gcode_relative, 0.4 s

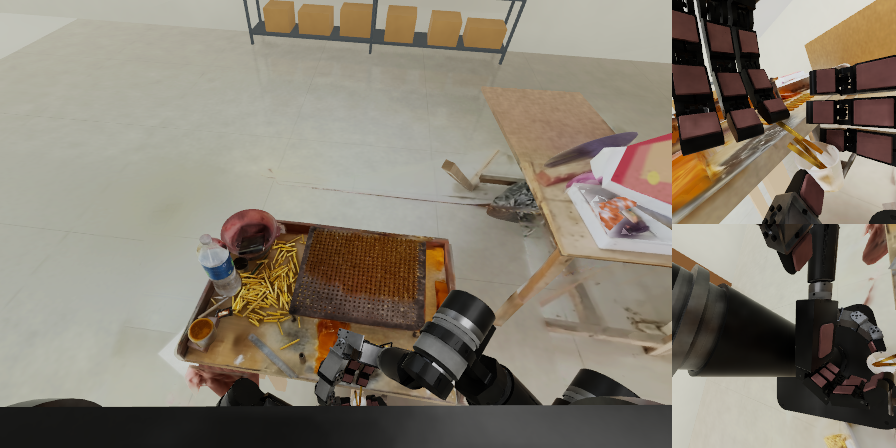R 246 0 159, 6 90 -43, -17 -41 -90, 117, tips -37 84 168, 68 210 227, 70 236 200, 67 254 167. L 277 -66 -28, 28 -25 -93, 5 97 -25, 33, tips -21 -98 159, -27 -145 160, -40 -148 123, -38 -167 96. Base. Camera 110 2 893, 64 -1 -77, 0 -100 1

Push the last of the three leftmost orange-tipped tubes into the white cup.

T1 G91 G1 X12.1 Y-8.6 Z23.3 A-0.2 B-0.2 C-0.4 S117.0
T2 G91 G1 X0.0 Y-0.3 Z0.4 A0.0 B0.0 C0.0 S31.2
